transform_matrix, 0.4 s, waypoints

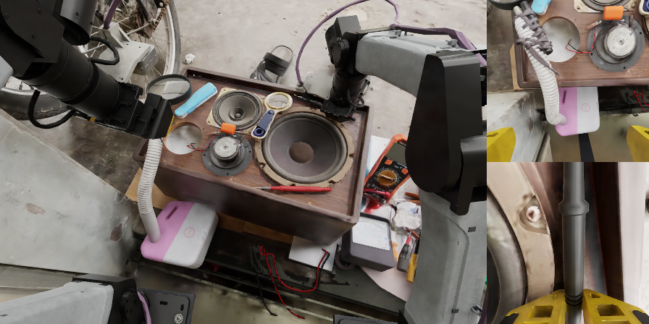R 481 -147 14, 24 -11 -97, 89 -38 26, 11. L 281 225 216, 29 -6 -95, -21 -98 0, 79. Camera 45 2 565, 45 11 -89, 12 -99 -6
right matrix: 0.393 0.889 0.237 0.481 0.919 -0.377 -0.112 -0.147 -0.011 0.262 -0.965 0.014; gripper: 0.011
left matrix: 0.934 -0.207 0.292 0.281 -0.197 -0.978 -0.062 0.225 0.299 0.000 -0.954 0.216; gripper: 0.079

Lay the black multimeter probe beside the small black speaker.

right matrix: 0.390 0.920 0.045 0.477 0.921 -0.389 -0.036 -0.147 -0.016 0.055 -0.998 0.042; gripper: 0.000
left matrix: 0.933 -0.215 0.289 0.281 -0.205 -0.977 -0.066 0.225 0.296 0.002 -0.955 0.216; gripper: 0.080
